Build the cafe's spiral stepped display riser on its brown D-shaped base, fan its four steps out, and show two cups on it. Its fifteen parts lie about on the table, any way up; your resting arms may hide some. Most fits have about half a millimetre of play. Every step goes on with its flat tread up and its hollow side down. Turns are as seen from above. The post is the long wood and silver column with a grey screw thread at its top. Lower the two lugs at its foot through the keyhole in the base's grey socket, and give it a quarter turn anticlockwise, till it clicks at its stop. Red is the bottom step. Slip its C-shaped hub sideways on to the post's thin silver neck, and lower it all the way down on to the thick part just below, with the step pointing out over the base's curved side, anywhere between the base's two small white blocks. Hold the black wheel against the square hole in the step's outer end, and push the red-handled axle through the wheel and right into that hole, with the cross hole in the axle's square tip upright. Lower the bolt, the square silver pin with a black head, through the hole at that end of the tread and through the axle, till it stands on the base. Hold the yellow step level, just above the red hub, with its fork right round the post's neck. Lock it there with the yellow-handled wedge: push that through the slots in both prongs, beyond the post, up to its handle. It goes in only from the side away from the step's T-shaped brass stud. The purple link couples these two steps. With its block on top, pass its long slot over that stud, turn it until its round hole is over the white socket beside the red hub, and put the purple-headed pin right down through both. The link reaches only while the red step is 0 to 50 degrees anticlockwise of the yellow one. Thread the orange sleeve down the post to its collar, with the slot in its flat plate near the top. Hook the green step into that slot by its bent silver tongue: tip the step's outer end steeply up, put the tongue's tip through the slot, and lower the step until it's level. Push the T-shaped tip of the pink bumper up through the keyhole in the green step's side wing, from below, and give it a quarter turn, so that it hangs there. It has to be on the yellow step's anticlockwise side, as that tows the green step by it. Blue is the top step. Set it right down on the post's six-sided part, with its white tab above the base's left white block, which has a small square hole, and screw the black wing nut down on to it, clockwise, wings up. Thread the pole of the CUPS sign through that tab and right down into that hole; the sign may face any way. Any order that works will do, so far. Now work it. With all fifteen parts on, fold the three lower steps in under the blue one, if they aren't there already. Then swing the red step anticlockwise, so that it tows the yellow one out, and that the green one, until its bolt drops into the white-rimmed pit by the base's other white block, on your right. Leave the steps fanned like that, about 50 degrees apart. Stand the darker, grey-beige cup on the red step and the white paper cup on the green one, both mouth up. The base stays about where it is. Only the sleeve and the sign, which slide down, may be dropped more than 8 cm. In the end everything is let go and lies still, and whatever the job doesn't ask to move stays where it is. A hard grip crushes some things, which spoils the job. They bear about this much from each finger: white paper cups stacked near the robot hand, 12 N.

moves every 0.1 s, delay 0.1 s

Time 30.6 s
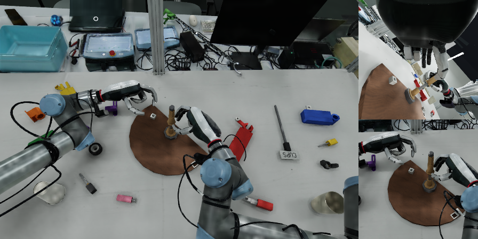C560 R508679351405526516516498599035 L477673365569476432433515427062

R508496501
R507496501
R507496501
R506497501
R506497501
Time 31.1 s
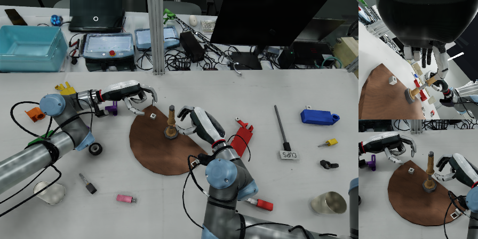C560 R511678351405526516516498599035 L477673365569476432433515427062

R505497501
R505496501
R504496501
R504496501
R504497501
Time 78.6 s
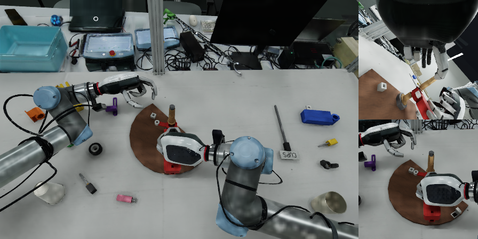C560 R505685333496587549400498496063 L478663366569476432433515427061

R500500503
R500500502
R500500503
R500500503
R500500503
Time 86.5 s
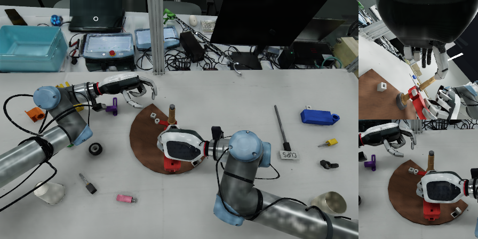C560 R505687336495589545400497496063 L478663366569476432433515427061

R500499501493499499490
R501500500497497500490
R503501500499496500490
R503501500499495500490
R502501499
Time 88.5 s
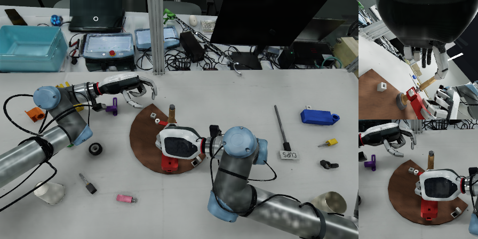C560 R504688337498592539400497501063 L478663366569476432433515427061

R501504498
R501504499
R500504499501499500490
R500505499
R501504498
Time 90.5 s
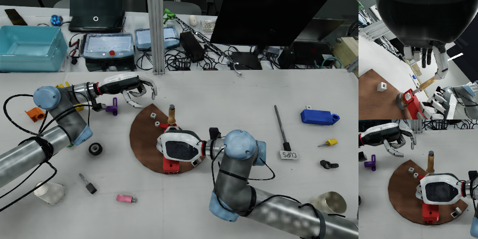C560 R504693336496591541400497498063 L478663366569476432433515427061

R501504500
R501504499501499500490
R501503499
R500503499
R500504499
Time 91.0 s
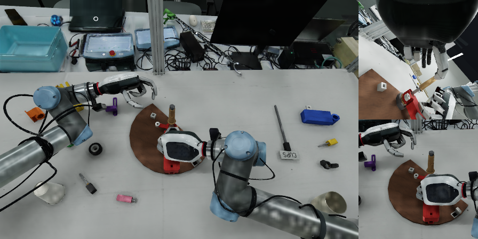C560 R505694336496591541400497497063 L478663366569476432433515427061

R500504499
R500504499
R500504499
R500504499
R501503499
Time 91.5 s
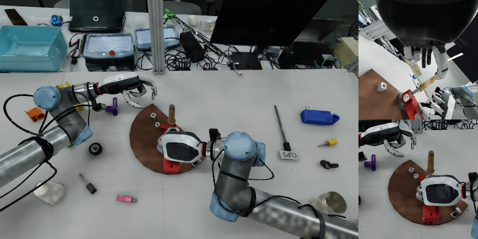C560 R504695336496591542400497497063 L478663366569476432433515427061

R501502499
R500500500
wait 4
R500500500500500500514
R500500500500500500511
R500500500500500500510
hold
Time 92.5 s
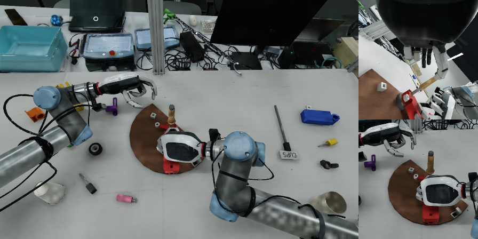C560 R504696336496591541400497497064 L478663366569476432433515427061

hold
hold
R500500500500500500514
R500499500500500500514
R500488500500500500510
R500477500500500500505
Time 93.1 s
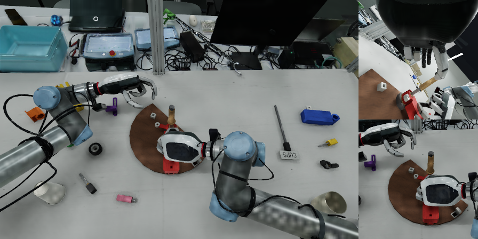C560 R505696336496591541400497497071 L478663366569476432433515427061

R499467500500500501505
R499467500500500501505
R499467500
R499467500
R499467500
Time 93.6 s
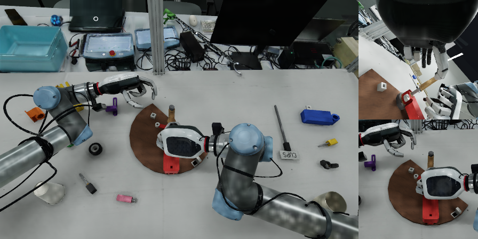C560 R505683336496591541400497497072 L478663366569476432433515427061

R499467501
R499478501
R499489500
hold
hold
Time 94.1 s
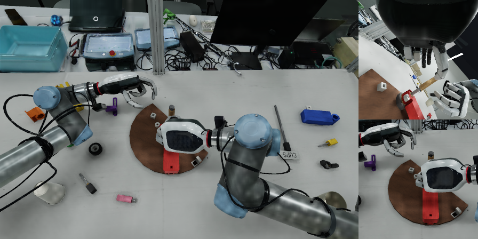C560 R505673336496591541400497497072 L478663366569476432433515427061

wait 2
L488483494497496501500
L475465487494492502500
L464451482492489503500
L463452483493488503500
L465452483493488503500
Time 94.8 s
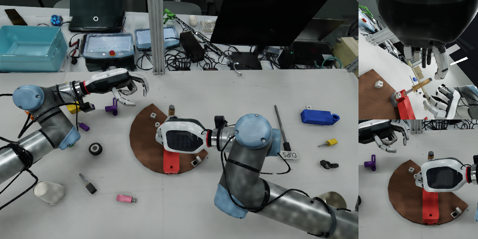C560 R504673336496591541400497497072 L469651361576474440440508420061

L465451483493488502500
L465452483493489502500
L465451483493489502500
L477469489496493502500
L489486495498496501500
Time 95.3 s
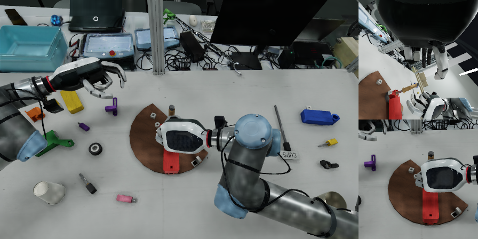C560 R504673336496591541400497497072 L454629353586471457455497411061

hold
hold
hold
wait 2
L497506498499499500500
L484519492497495501500
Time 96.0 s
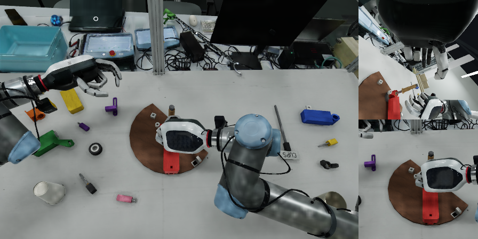C560 R504673336496591541400497497072 L453628353587471460457496410061

L464537482495490502500
L443553471493484504500
L425562461491480506500
L410564452491477509500
L399558445491476512500
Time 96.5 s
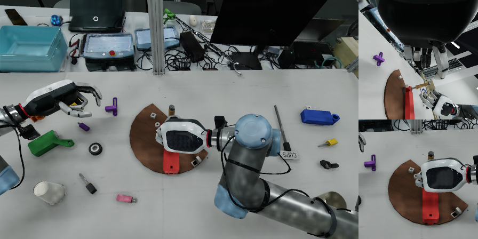C560 R504673336496591541400497497072 L431647342595474481477485404061

L393548441493476515500
L394534441494478517500
L401520445496481517500
L415508453497485516500
L434500464498489513500
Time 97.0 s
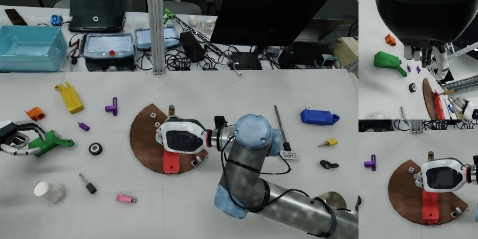C560 R504673336496591541400497497072 L385664317599497516515475404061

L458497478499493509500
L482498491500497504500
L496500498
hold
hold
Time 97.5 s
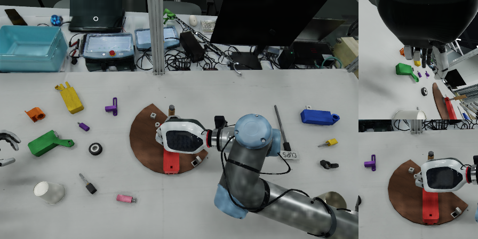C560 R504673336496591541400497497072 L371664309597507524525477406061

hold
R486483498503500500496
R472465496505501500500
R460450494506501500500
R460449494506501501500
R474467496504501501500
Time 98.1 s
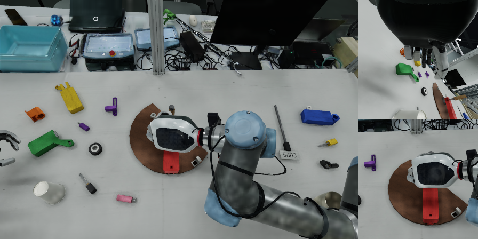C560 R495661335496589546400497498072 L371664309597507524525477406061

R488485498
hold
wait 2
R495502501
R484508504501500500500
R468518507503500500500
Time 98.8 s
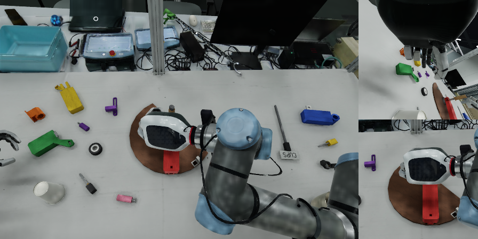C560 R490656334496587549400496498072 L371664309597507524525477406061

R452528510505501500500
R439535510506501500500
R430541508507502500500
R424544502508502500500
R423546496509503500500
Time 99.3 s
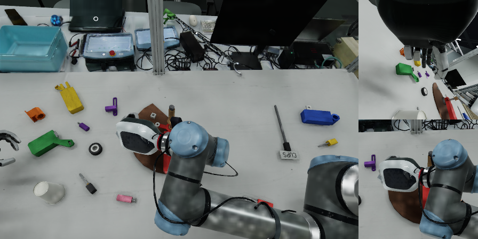C560 R466670338497583556400497500072 L371664309597507524525477406061

R424545489509503499500
R429544483508503499500
R435540477507503498500
R444535474507502498500
R453529473506502498500
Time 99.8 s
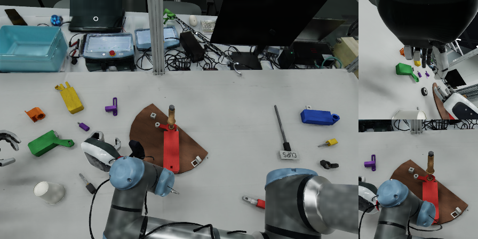C560 R435691332501575566400499504072 L371664309597507524525477406061

R463523475505502499500
R473516479504502499500
R483509486503501499500
R492503494
R497500499
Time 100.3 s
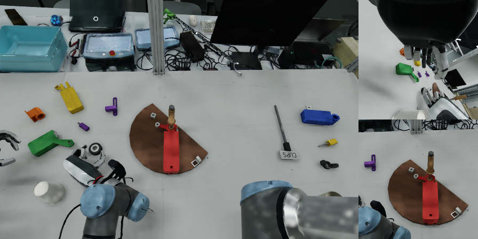C560 R421699322505571570400501506072 L371664309597507524525477406061

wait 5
R500501501
R500501502
R500502502
R500501503
R501502503
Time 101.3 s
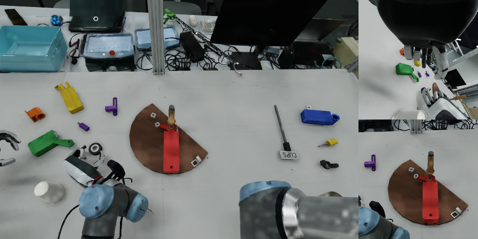C560 R421700322505571571400501506072 L371664309597507524525477406061

R500502503
R500502503
R501502503
R500501503
R500502503
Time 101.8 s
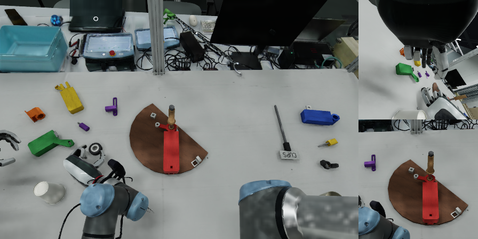C560 R421701323505571571400501506072 L371664309597507524525477406061

R501502502
R501501502
R500501502
R501503503
R501503503
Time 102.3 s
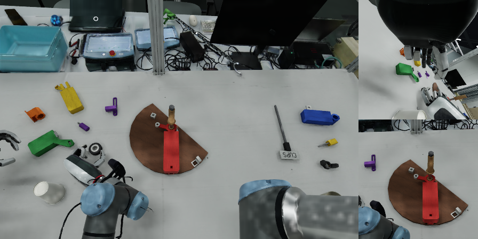C560 R421701324505571571400501506072 L371664309597507524525477406061

R500501503
R500501503
R500501503
R500502503
R500502503
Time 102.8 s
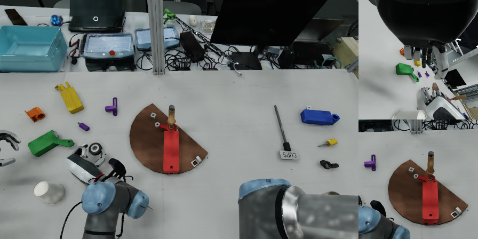C560 R421702325505571571400501506072 L371664309597507524525477406061

R500502503
R500501502
R500501502
R500501503
R501502503
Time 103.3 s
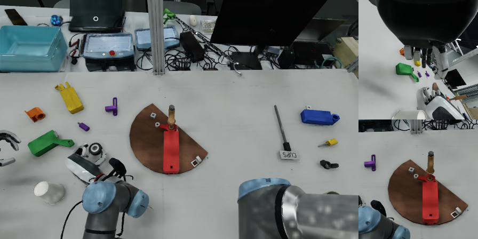C560 R421703326505571571400501506072 L371664309597507524525477406061

R500502503
R500502503
R501502503
R501501503
R500501503
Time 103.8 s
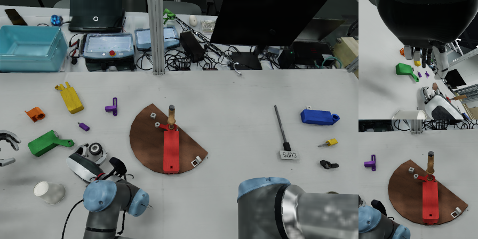C560 R421704326505571571400501506072 L371664309597507524525477406061

R500502503
R500502503
R500501502
R500501503
R500501503
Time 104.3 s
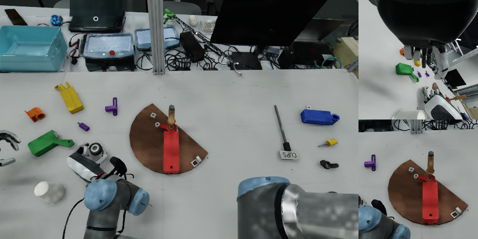C560 R421705327505571571400501506072 L371664309597507524525477406061

R500502503
R500502503
R500502503
R501501503
R501501503
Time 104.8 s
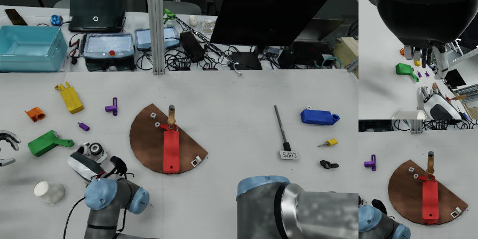C560 R421706328505571571400501506072 L371664309597507524525477406061

R500501503
R500502503
R500502503
R500501502
R501501502500500501485
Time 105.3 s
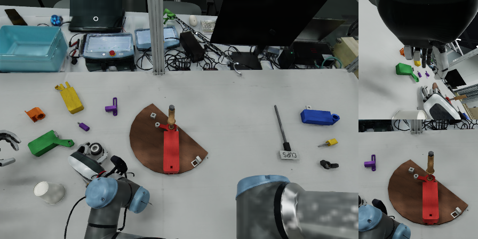C560 R421707329505571571400501506072 L371664309597507524525477406061

R500501502500500501485
R501502503500500500494
R503503503
hold
hold
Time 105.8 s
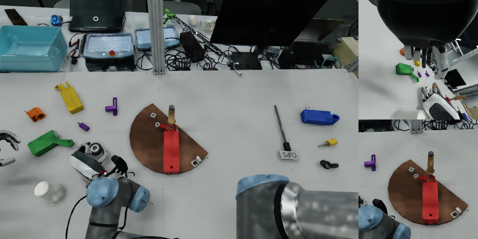C560 R421707329505571571400500506059 L371664309597507524525477406061

hold
R500499501500500500460
R500500500500500500460
R500500500500500500460
R500500500500500500460
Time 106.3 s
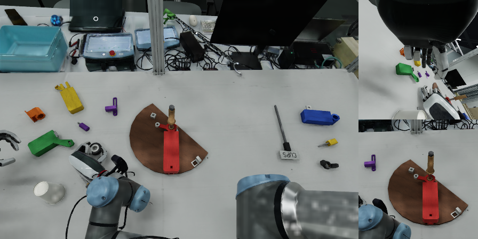C560 R421707330505571571400500506051 L371664309597507524525477406061

R500500500500500500460
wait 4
R500485500
R500470500
R502459495496506503490
R507463491493511504490
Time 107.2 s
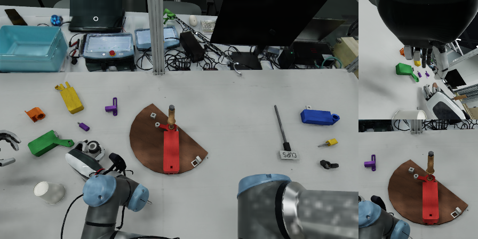C560 R421700329505571570400500507051 L371664309597507524525477406061

R508470486489516506490
R505474483488516507490
R504477482488517508490
R505477482488517508490
R505478482488517507490
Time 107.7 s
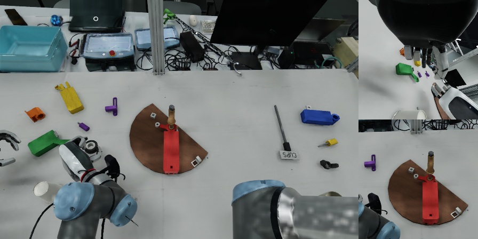C560 R424687324512582556405493531051 L371664309597507524525477406061

R504477482487517507490
R504477482488517507490
R505478482488518507490
R506478482488518508490
R505478482488518508490
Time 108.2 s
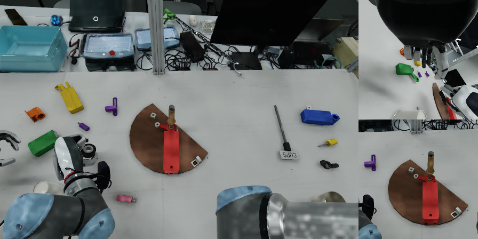C560 R427677317515592535418492557051 L371664309597507524525477406061

R505478482488517508490
R505478482488517507490
R505477482488517507490
R505477482488517507490
R505477482488517507490
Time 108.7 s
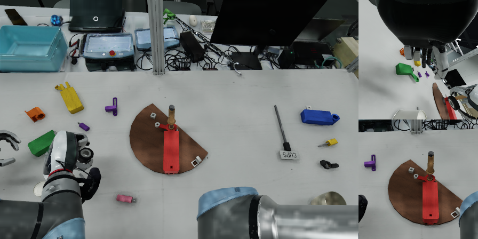C560 R429666310511599514438496578051 L371664309597507524525477406061

R506478482488517507490
R506478482488518507490
R505477483488518508490
R505477483487518508490
R505477484488517508490
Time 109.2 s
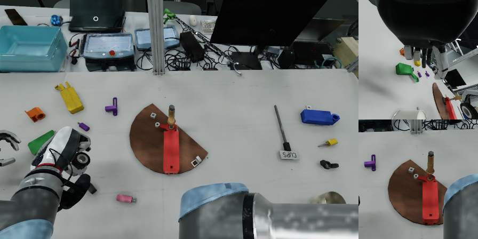C560 R432656302500600493461506592051 L371664309597507524525477406061

R506477484488517507490
R506477484488517507490
R506477485488517507490
R506477484488517507490
R506477484488518507490
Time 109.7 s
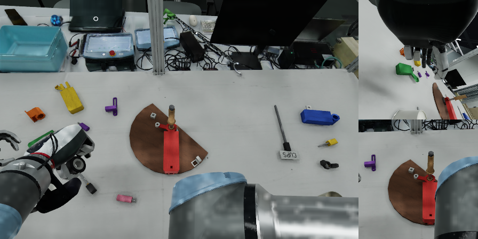C560 R435646295484596476485521597051 L371664309597507524525477406061

R506477484488518507490
R505477484488518508490
R506477484488517508490
R506476484488517508490
R507477485488517507490
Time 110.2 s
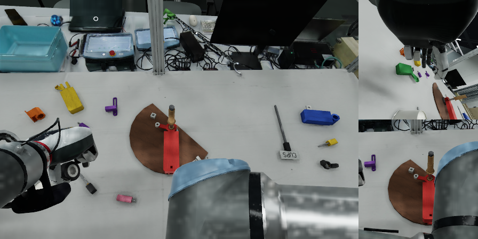C560 R437636287465587466508539592051 L371664309597507524525477406061

R506479484488518507490
R506479485488518507490
R506478484488518507490
R508478485488517507490
R506488490492511504490
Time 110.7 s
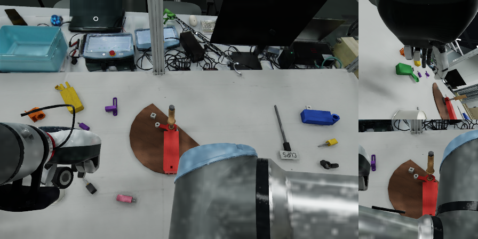C560 R440625280446575463526557578051 L371664309597507524525477406061

R503496496496505502490
R501503500
hold
R501502501
R501502501
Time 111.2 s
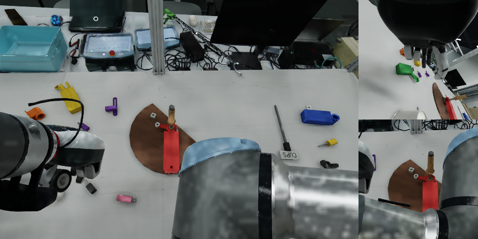C560 R441623278441572463530562573051 L371664309597507524525477406061

hold
hold
R501503500
R502508500500503500490
R504515501500507500490
R507524502500511500490
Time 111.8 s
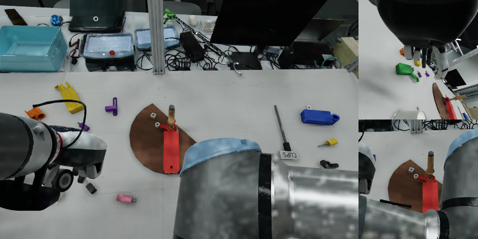C560 R441625279440572464531562572051 L371664309597507524525477406061

R511532502499514500490
R515539503499518500490
R518544504500521499490
R522548505501523499490
R526551507502524499490
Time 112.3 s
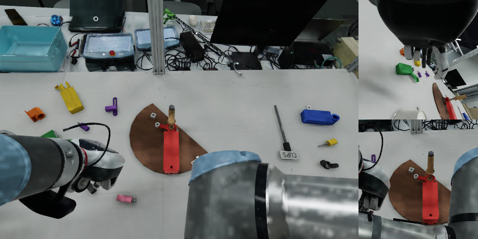C560 R447640281433572480549562561051 L371664309597507524525477406061

R531554508503526500490
R535555509504526499490
R540554509505527499490
R544553510506527498490
R547550510508527499490
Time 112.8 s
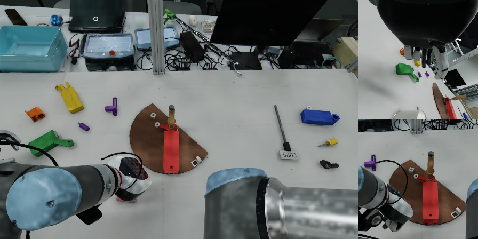C560 R462664285432572513570559540051 L371664309597507524525477406061

R549547510509526498490
R551543509509525499490
R551539509509523498490
R550534508510521498490
R548529506510519498490
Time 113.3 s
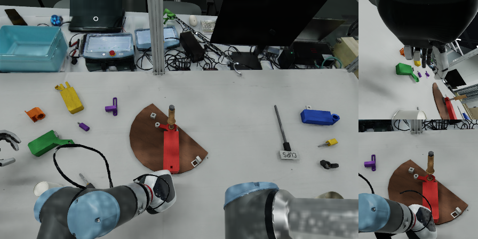C560 R485684290446569547583553517051 L371664309597507524525477406061

R544524505510517499490
R538519504508514499490
R531515503507511499490
R524510502505508499490
R515506501503505499490
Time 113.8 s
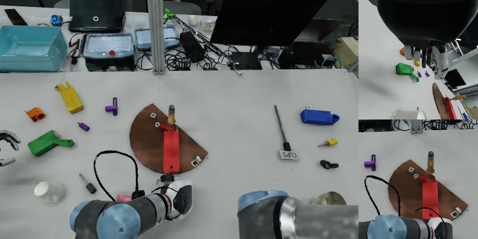C560 R502693293460562567586550504051 L371664309597507524525477406061

R506502500
hold
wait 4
R499502501
R499505503
R499507504
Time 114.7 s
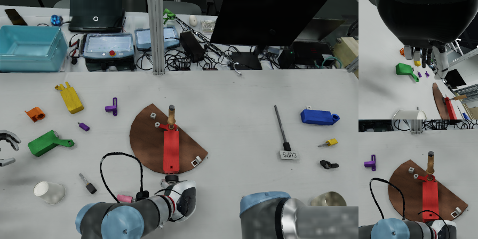C560 R505695293463562570587549502051 L371664309597507524525477406061

R499506505
R499505505
R499504505
R499503504
R499503504
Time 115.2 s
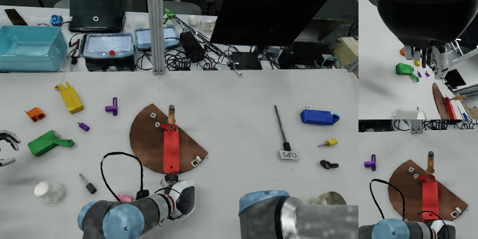C560 R505698294463562569587549502051 L371664309597507524525477406061

R499503503
R500503504
R500503503
R500503503
R499502503
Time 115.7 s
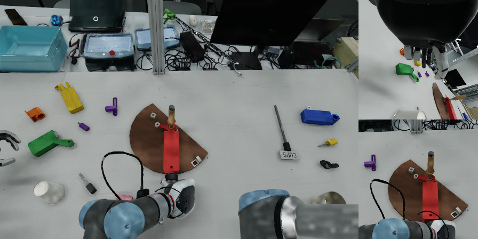C560 R505699295463562569587549502051 L371664309597507524525477406061

R499502503
R499502503
R500502503
R500502503
R500502504
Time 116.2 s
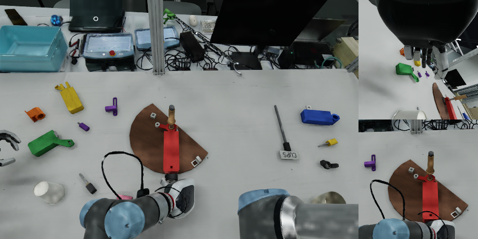C560 R505700295463562569587549502051 L371664309597507524525477406061

R499502503
R499501503
R499502503
R500502503
R500501503
